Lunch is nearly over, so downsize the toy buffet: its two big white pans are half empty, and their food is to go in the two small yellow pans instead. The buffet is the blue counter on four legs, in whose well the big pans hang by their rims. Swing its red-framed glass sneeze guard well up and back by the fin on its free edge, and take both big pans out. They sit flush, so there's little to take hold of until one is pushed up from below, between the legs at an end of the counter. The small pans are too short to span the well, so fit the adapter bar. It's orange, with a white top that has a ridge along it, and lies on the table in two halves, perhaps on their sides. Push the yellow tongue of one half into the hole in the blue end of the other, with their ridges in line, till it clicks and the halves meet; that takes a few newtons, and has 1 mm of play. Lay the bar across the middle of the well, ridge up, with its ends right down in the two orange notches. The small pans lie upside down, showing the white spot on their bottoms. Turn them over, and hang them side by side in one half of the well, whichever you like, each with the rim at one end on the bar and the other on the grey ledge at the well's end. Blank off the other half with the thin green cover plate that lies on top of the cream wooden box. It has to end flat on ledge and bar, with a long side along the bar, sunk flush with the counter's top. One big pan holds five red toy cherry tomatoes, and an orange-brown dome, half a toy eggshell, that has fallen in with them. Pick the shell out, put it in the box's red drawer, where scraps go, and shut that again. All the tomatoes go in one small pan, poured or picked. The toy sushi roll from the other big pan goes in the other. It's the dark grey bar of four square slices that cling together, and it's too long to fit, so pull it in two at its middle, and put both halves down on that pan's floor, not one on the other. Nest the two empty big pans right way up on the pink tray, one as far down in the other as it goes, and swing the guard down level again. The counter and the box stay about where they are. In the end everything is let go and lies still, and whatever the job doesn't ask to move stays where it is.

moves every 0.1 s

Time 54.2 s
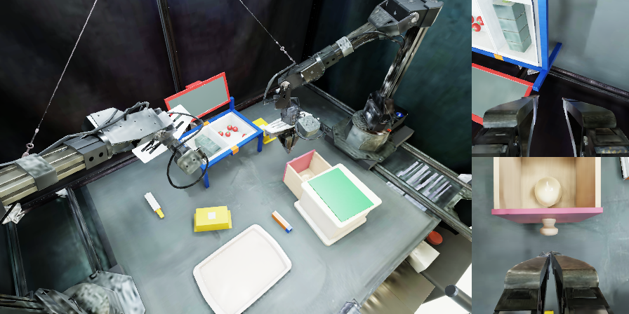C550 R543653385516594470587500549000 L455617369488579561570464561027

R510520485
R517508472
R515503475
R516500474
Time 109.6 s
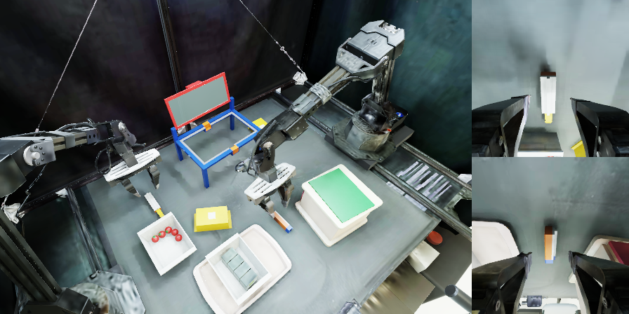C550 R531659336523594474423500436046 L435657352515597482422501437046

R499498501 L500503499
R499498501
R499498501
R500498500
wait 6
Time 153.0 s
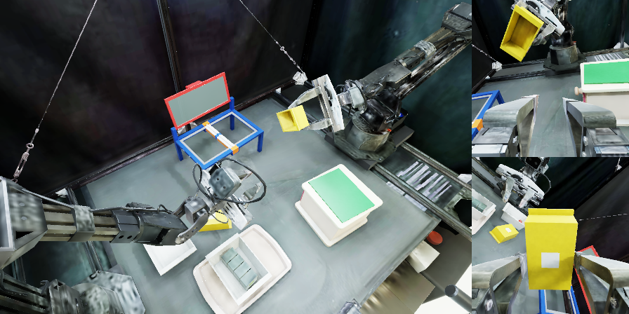C550 R537609376410513459538569439054 L512622338575513565437484576027

R494507464481492495490 L504502479496500480500
R492506464480493494490 L505502478496501481500
R487506466479494493490 L503504486498501489500
R484507468479495492490 L501506493499500496500
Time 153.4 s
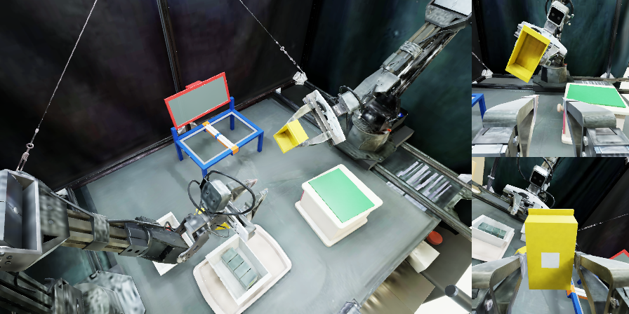C550 R534613364415511449549548427054 L514621331577499564436501577027

R481509470480496492490 L498508499
R480510470480497492490 L498508500
R487505480487498496490 L499508500
R488504483488498497490 L499508499
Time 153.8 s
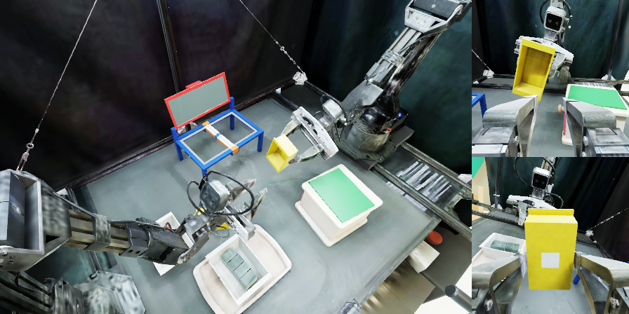C550 R528618355417509445556527421054 L514621332576498565435502576027

R487503484487499497490 L499508499
R487504484487499497490 L499508499
R492500489491499499490 L500508499
R493498491492499500490 L500508499
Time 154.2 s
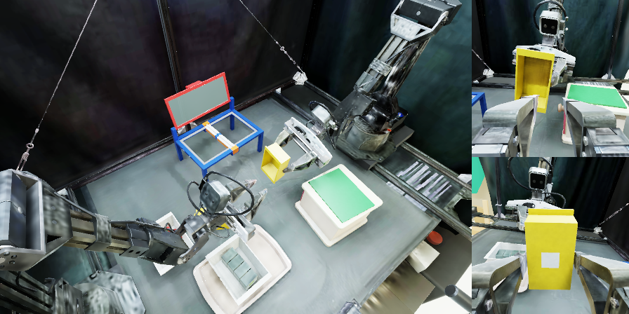C550 R524621350418506443557514419054 L514621331576499565435502576027

R493498492492499499490 L500507499
R494498491493498500490 L500505500
R495497493494499500490 L500505500
R496496493494499500490 L500505500
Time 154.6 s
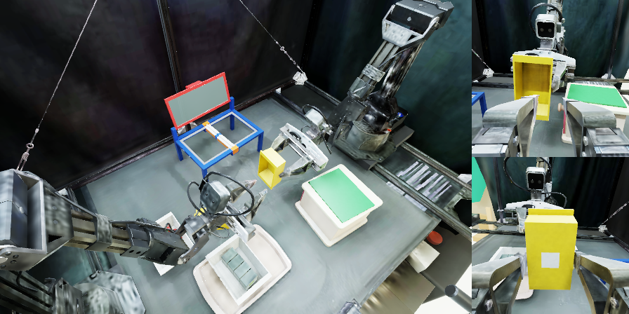C550 R522623347419504442558506419054 L514621331576499565435502576027

R496496493494499500490 L500505500
R496496494494499501490 L499505500
R497496495495499501490 L499505500
R498494497497499501490 L499504500
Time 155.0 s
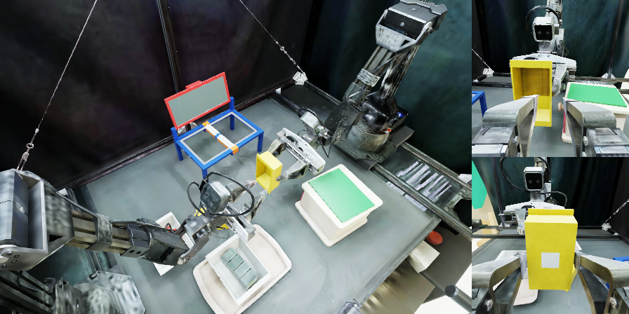C550 R520625346419503441559501419054 L514622331576499565435502576027

R500492498 L499504500
R501492498 L499504500
R500492500 L499504500
R501492499 L499504500
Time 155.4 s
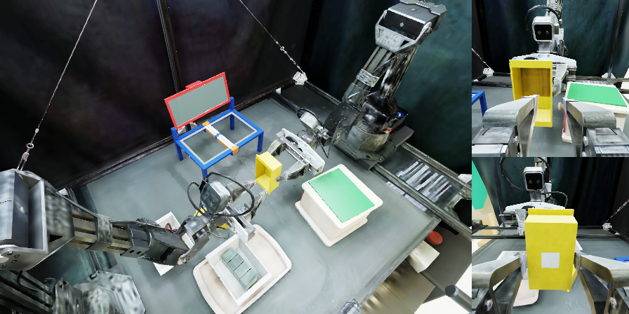C550 R520625345419503441559500419054 L514622331576499565435502576027

R501492499 L500503500
R501492500 L500502500
R501492500
R501492500
R501492500
R501492500
R501492500
R501492500
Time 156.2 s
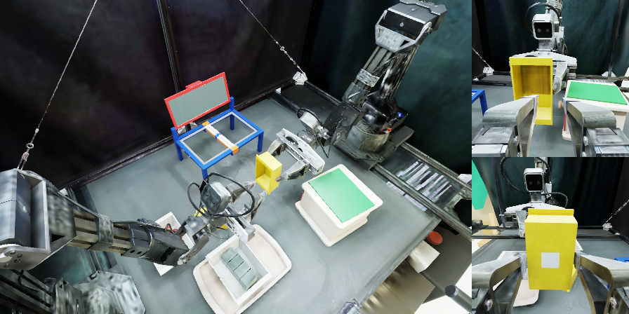C550 R520624345419502441559500419054 L514623331576500565435501576027

R501493500
R501495500
R500497500
R500498500
R500498500
R500498500
R500498500
R500498500
R500498500
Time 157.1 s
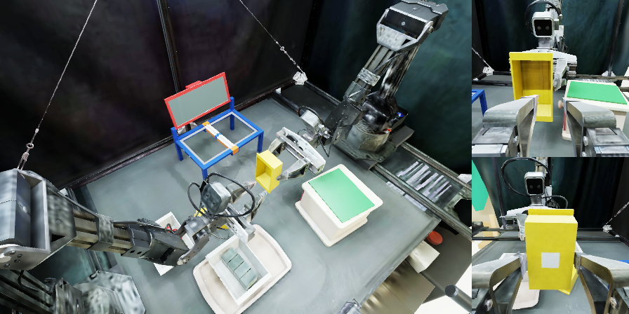C550 R520623345419501441559500419054 L514623331576500565435501576027

hold
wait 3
L507500506
L513501511500500499500
L514500514
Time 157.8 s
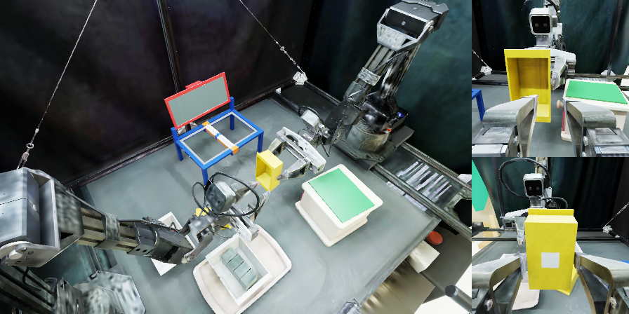C550 R520623345420501441559500420054 L517624332577501564436501577027

L513498514
L511497513
L509497512
L506497509
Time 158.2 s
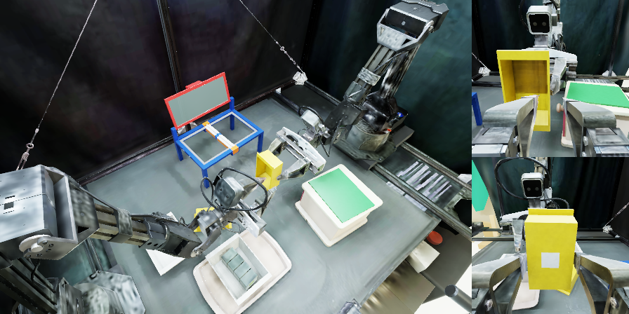C550 R520623345420501441559500420054 L520624335577501564436501577027

L505496508
L505496509
L506496510500499498500
L506496511
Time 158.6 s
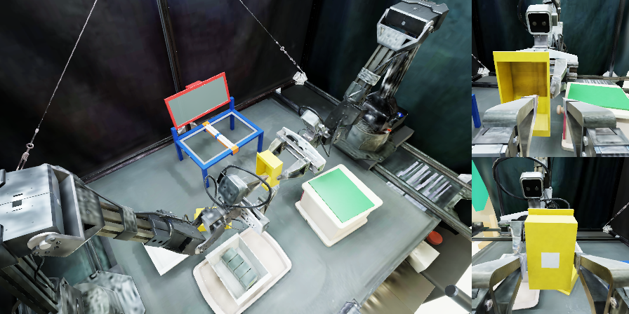C550 R520623345420501441559500420054 L522624337577501564436501577027

L505496509
L503496506
L501496506
L500496505
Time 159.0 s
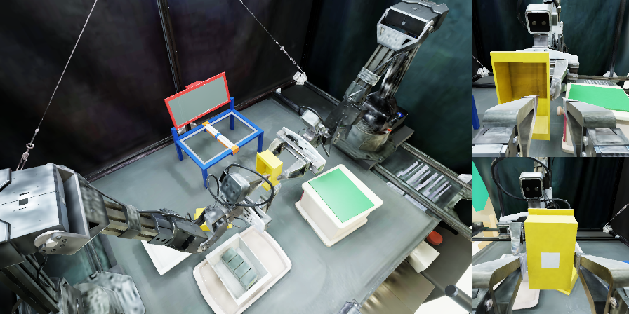C550 R520623345420501441559500420054 L523624338577501564436501577027

L500495505
L500495505
L500495504
L500495505
L500495505
L500495505
L500495505
L500495505
L500496504
L500497502
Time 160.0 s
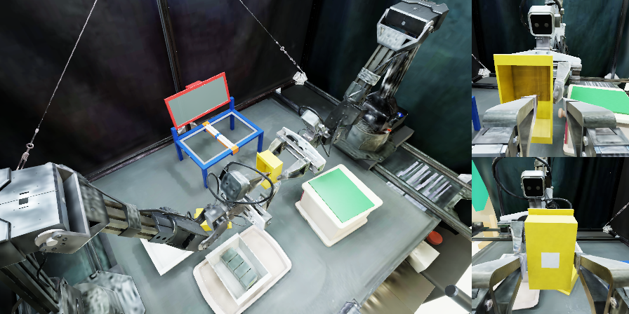C550 R520623345420501441559500420054 L523624339576500565435502576027

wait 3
L500498501
hold
L500499500500500499473
L500499500500500499473
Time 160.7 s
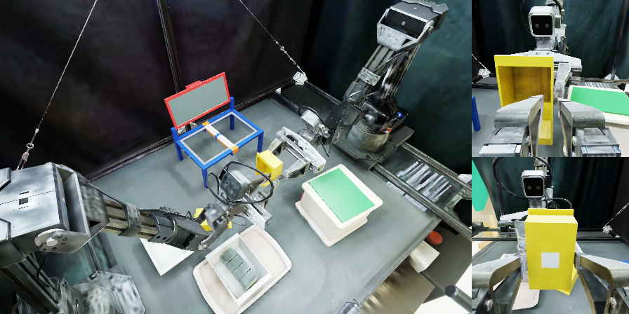C550 R520623345419501441559500419054 L523623339576499565435502576008

L500499500500500500487
hold
hold
hold
R501500500500500500514
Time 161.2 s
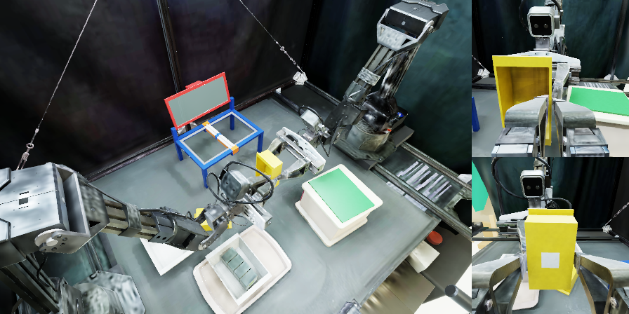C550 R520623345419501441559500419054 L523623339576499565435502576002

R501500500500500500510
R501499500499500500509
hold
hold
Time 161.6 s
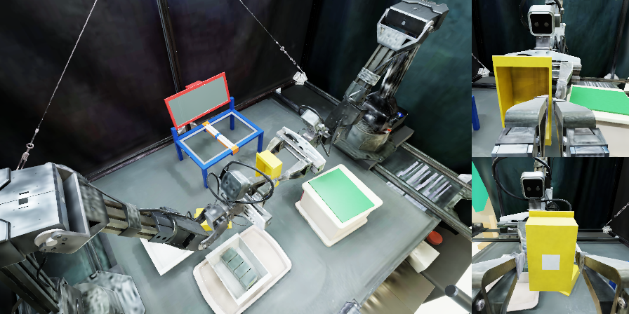C550 R520622345419501441559500419063 L523623339576500565435502576002

hold
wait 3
R511502508
R521502515
R525501519 L488500491
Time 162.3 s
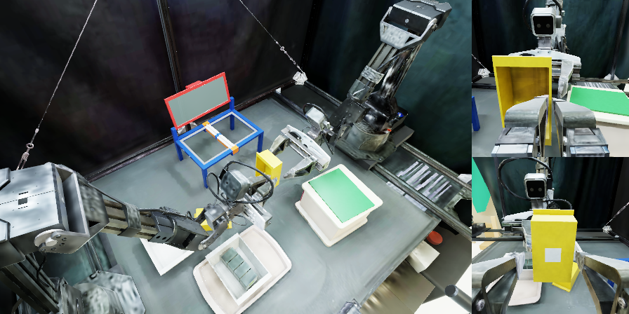C550 R525622348420500440560500420063 L523623339576499565435502576002

R525502520 L477500481
R518502517 L476503479
R521503511503500492500 L478502497495499507499
R527505506504499485500 L478502516492497513499
